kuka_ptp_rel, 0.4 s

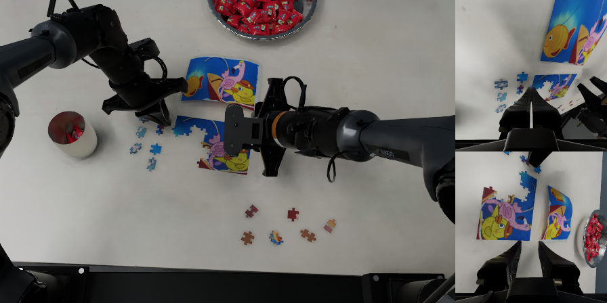R joints 39 107 -45 -49 1 -5, 304 -53 40, 43 28 -86, 90 -3 44, 33. L joints -13 115 -73 -25 59 -6, 320 120 30, -16 -41 -90, 8 -91 40, 0. Camera -1 -4 704, 36 1 -93, 2 -100 0

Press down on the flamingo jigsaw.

R: PTP_REL {A1 7.43, A2 -1.71, A3 -3.46, A4 31.58, A5 18.63, A6 -43.63}
R: GRIP(33.9)
L: PTP_REL {A1 1.10, A2 3.51, A3 -3.50, A4 -3.85, A5 2.91, A6 -4.94}
